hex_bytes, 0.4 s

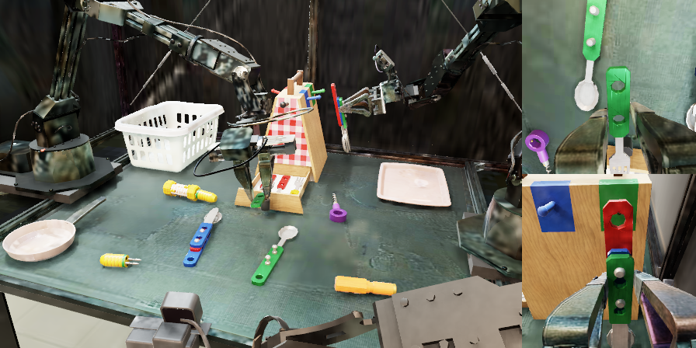R 211 280 1070, -94 24 24, 24 0 97, 21. L -3 340 698, 10 98 -17, -98 13 16, 19. Camera 432, 0 40 92, 100 0 0

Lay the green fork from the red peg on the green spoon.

800800800800800800FFF9B971B9696CB6F1984FFF
